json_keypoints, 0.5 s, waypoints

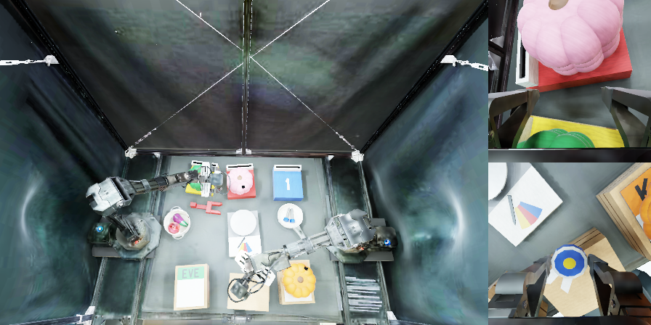R -139 -50 145, 0 -1 -100, -59 -80 1, 45. L 250 109 82, 26 -64 -72, -94 -1 -33, 65. Camera -227 4 1244, 44 0 -90, 1 -100 1
{"right": {"points": [-138.2, -48.6, 264.6, -119.2, -23.6, 144.3, -158.0, -76.1, 145.0]}, "left": {"points": [219.2, 186.5, 168.3, 210.4, 108.9, 67.8, 290.2, 109.7, 95.8]}}

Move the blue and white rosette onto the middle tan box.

{"right": {"points": [-199.1, -22.0, 248.4, -185.6, -0.7, 128.1, -213.2, -46.6, 128.8]}, "left": {"points": [219.1, 186.4, 168.8, 210.4, 109.4, 67.9, 290.0, 109.3, 96.6]}}
